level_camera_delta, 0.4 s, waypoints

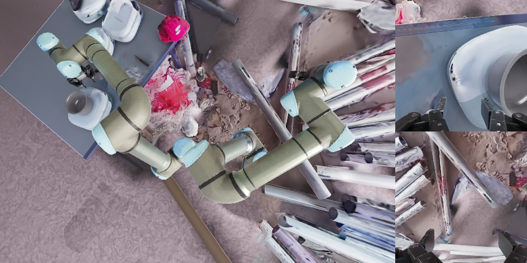R 380 779 411, 13 88 46, -97 2 24, 88. L -714 906 512, -11 99 -9, -70 -14 -70, 51. Camera 1667, -10 97 23, 99 11 0

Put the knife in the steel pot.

L667549657518493500501
